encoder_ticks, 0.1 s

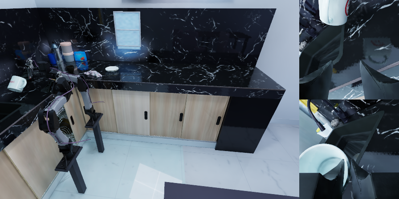R joints 9 92 106 -8 -28 46, 444 -60 129, 80 60 9, 48 -54 -69, 11. L joints -81 73 74 17 -77 59, 212 -11 73, 100 -6 7, 0 -75 -66, 45. Camera -712 956 649, 10 -85 -52, -99 -12 0
2147,3096,3257,1951,1727,2577,11,1127,2880,2892,2239,1170,2716,45

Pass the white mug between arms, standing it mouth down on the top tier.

2174,3102,3188,2040,1682,2701,0,1172,2854,2939,2170,1184,2834,46
